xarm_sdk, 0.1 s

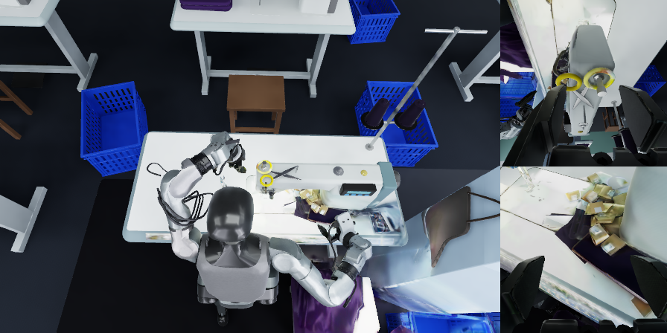R 168 -338 112, 68 44 -59, 49 -87 -7, 82. L 290 -2 306, 13 -36 -92, 99 12 9, 50. Camera -170 -38 1148, 47 1 -88, 7 -100 2
right.set_servo_cartesian([168.4, -337.5, 111.8, -172.9, -53.8, 24.0])
right.set_gripper_position(850)
left.set_servo_cartesian([289.8, -2.3, 305.7, 174.3, 21.7, 94.9])
left.set_gripper_position(515)

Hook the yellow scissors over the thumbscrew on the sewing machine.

right.set_servo_cartesian([168.4, -337.5, 111.9, -172.9, -53.8, 24.0])
left.set_servo_cartesian([287.9, -5.5, 307.0, 174.5, 21.9, 94.1])
left.set_gripper_position(517)
